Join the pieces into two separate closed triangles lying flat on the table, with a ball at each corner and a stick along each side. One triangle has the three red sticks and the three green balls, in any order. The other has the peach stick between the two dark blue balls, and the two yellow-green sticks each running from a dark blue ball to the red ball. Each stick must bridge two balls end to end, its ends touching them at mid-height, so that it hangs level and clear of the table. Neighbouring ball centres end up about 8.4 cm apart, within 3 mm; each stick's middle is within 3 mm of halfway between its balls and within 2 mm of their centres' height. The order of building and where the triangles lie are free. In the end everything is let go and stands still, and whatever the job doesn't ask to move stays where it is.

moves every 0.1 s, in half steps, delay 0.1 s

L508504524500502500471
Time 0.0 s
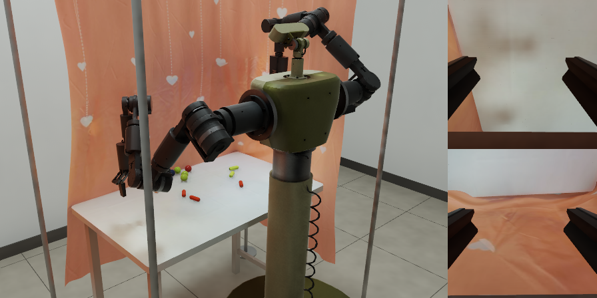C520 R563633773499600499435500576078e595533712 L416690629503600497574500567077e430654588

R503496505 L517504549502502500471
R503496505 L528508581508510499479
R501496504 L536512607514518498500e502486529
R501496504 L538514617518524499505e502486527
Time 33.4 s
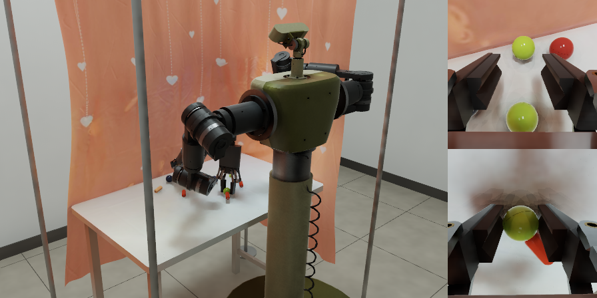C520 R504715690495598484587497451033e566595727 L447707740467564569590500543041e464662612

hold
hold
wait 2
L493514519
L486526540
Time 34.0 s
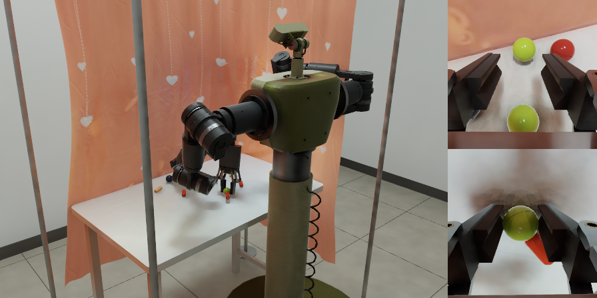C520 R504715690495598484587497451033e566595727 L447707741467564569590501543041e464661613

L483530542
L486526538
L490520527
L491516519
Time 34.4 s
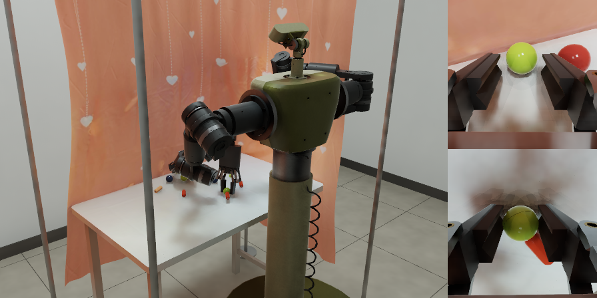C520 R504715690495598484587497451033e566595727 L444714749467565569590500543041e465655619

L496506510
Le490496500
Le490496500
hold
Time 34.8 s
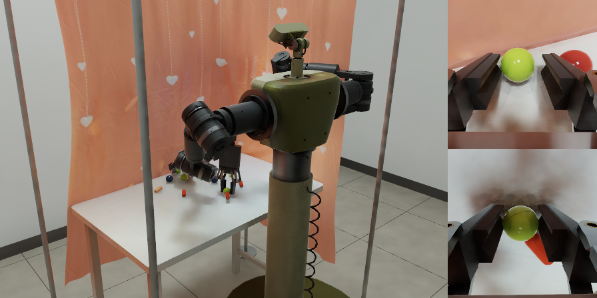C520 R504715690495598484587497451033e566595727 L444715752467564569590500543041e465653621

hold
hold
L500500500500500500484
L500500500500500500484
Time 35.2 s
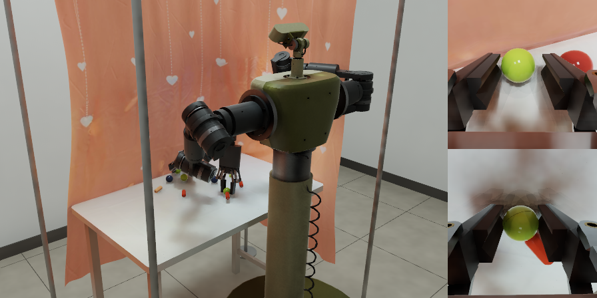C520 R504715690495598484587497451033e566595727 L443715752467564569590500543039e465652622

L500500500500500500489
hold
hold
hold
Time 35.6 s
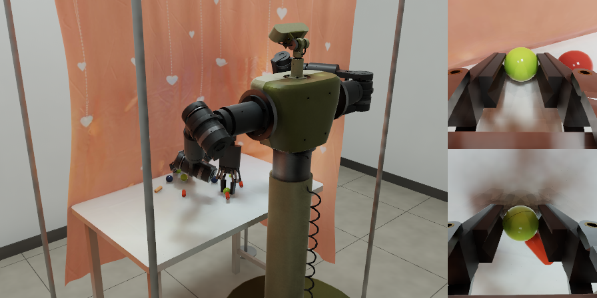C520 R504715690495598484587497451033e566595727 L443715752467564569590500543030e465653621

L500500500500500500506
hold
L506482485
L515464468
L527448443490504496500
L535440418483506493500
L542456401481506491500
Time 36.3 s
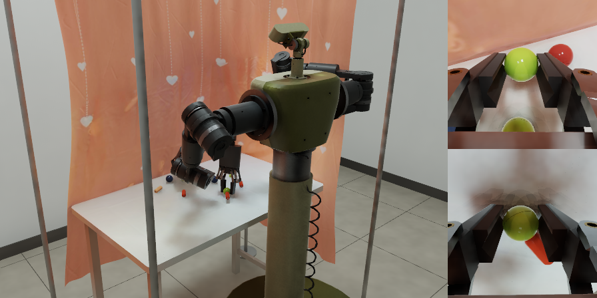C520 R504715690495598484587497451033e566595727 L448705743469568567591501541030e462657616

L549472392477508490500
L552484389475510490500
L552492387473512490500
L552498387472512487500
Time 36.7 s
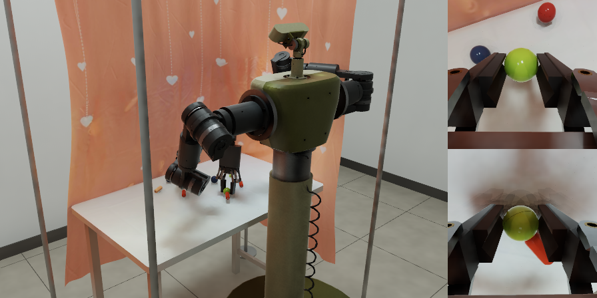C520 R504715690495598484587497451033e566595727 L458698720478580556594501535030e458660611

L556496389474512486500e509510491
L563500392474514488500e517510497
L569500395472514486500
L576502401472516486500
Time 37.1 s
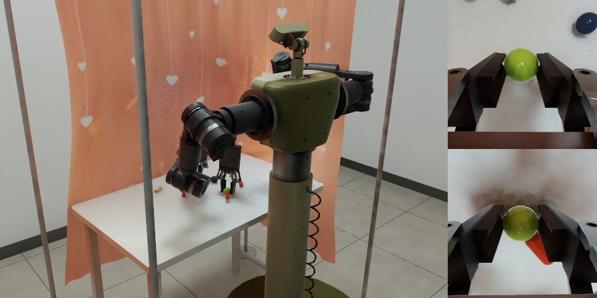C520 R504715690495598484587497451033e566595727 L470698695491592539597498526030e459662609

L580504403474516486500
L583506408476514484500
L588508413478514484500
L587516420482512487500
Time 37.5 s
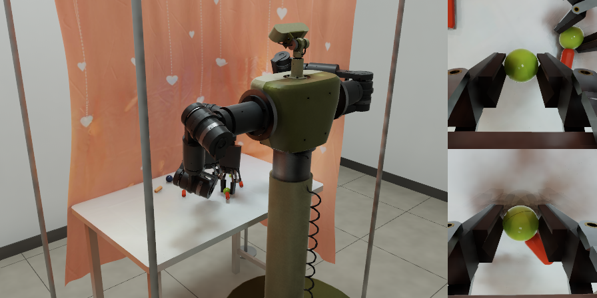C520 R504715690495598484587497451033e566595727 L487699675505598521598491516030e465664610

L584522426483510489500e524516488
L563538449487508490500e507516481
L543552470491508493500
L521552495493504495500
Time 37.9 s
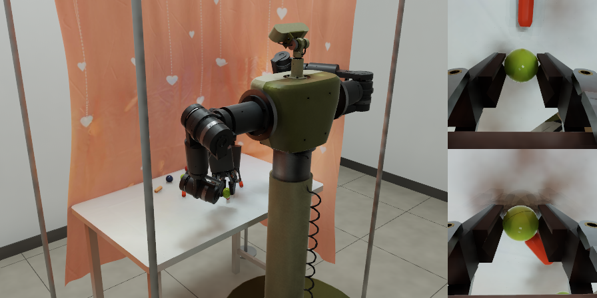C520 R504715690495598484587497451033e566595727 L504705662515598510598484510030e471667607

L503546517
L497526522
L497506522
L500500514
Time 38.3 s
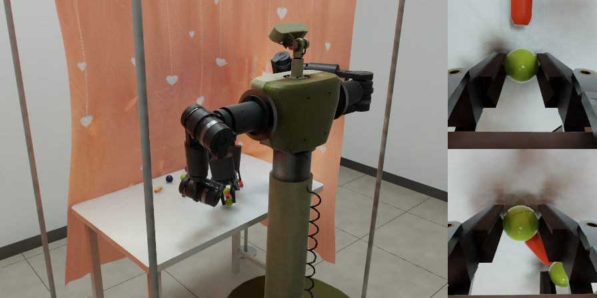C520 R504715690495598484587497451033e566595727 L505714664517598507598483509030e471669605

L501500504
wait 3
L500498502
hold
L501500506
L500500512
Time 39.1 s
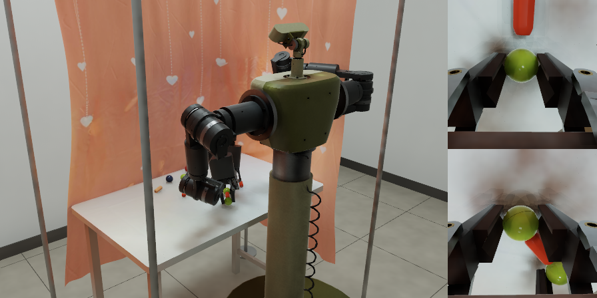C520 R504715690495598484587497451033e566595727 L505714665516598507598483509030e470668606

L498498514
L498498514
L500500516
L500500516
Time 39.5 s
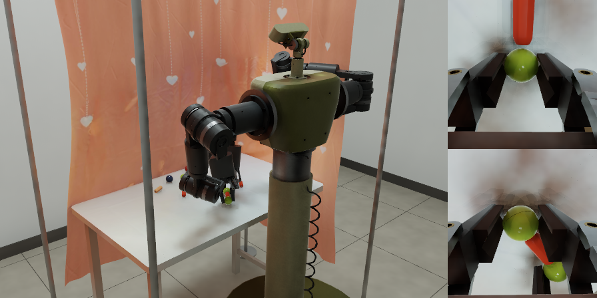C520 R504715690495599484587497451033e566595727 L505714668517598506598483509030e470667608

L500498510
Le491494505
Le491496503
hold
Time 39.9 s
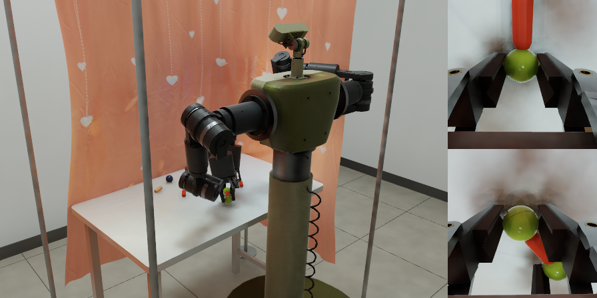C520 R504715691495599484587497451033e566595727 L505714669517598506598483509030e470666609

hold
hold
L500500502500500500514
L500500502500500500513
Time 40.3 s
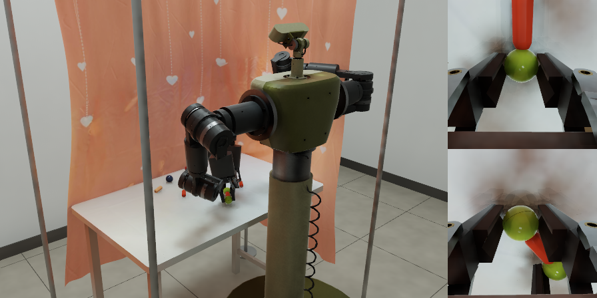C520 R504715691495599484587497451033e566595727 L505714669517598506598483509031e469666609

L500498502500500500510
hold
hold
hold
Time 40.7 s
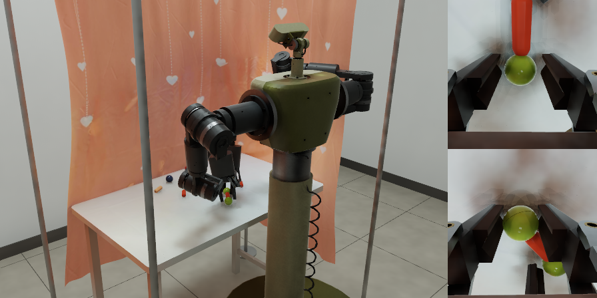C520 R504715690495598483587496451033e566595727 L505713670517598507598483509041e469665610

hold
L494474499
L488448498502500502500
L445446516507502507500
L404452532511502510500
L384472541514500514500
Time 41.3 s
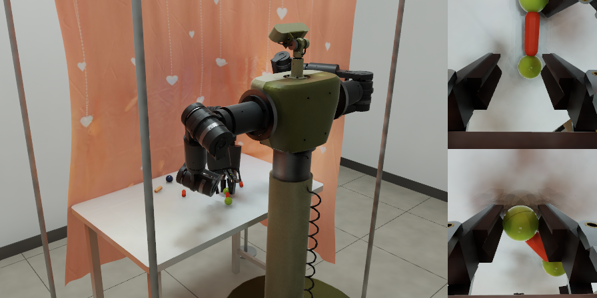C520 R504715690495598483587496451033e566595727 L497704672514599510599485508041e465662612

L379490548516500517500e421474488
L381504548516500517500e426478480
L384514545514502514500
L405516536509500509500
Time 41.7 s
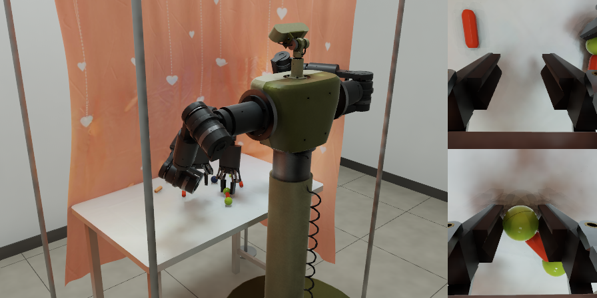C520 R504715690495598483587496451033e566595727 L472702682503598521600496505041e451657610

L423514528505498507500
L446510520
L466506513
L485504508
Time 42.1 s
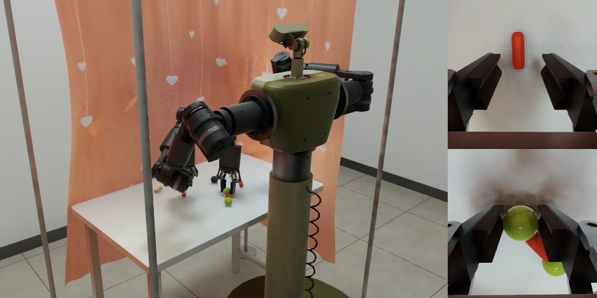C520 R504715690495598483587496451033e566595727 L457705688498597524600500505041e445655607

hold
hold
hold
L504518503500498500495
L507538509500496500495
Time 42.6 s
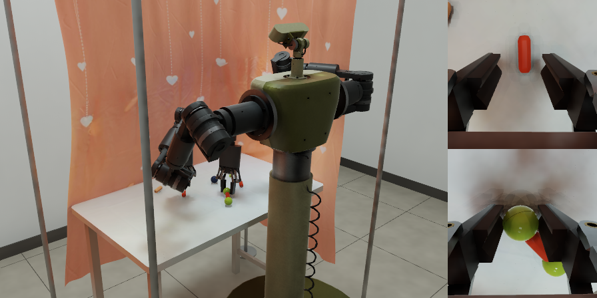C520 R504715690495598483587496451033e566595727 L455706689498597525600500506041e444655607

L503542509
L501540508500496500500
L501530508
L501520506
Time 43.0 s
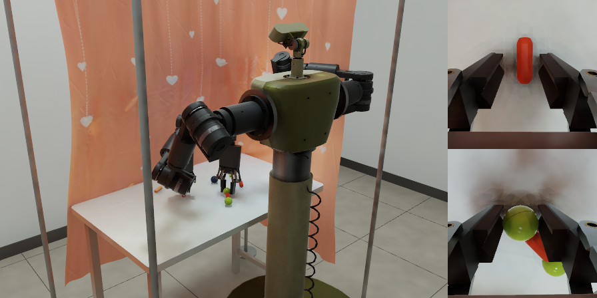C520 R504715690495598483587496451033e566595727 L455714691497597524600501508036e446657606

L500508502
hold
hold
hold
